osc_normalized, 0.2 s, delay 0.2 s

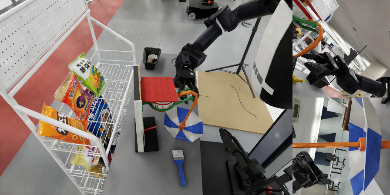R 315 24 179, -17 97 -17, -96 -21 -19, 30. L 211 187 211, 49 -86 14, -58 -44 -68, 31. Camera 433 588 763, 9 -69 -71, -99 -13 -1

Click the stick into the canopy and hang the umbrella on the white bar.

[0.012, -0.059, 0.009, 0.000, 0.000, 0.000, 0.35, 0.000, 0.000, 0.000, 0.000, 0.000, 0.000, 0.32]
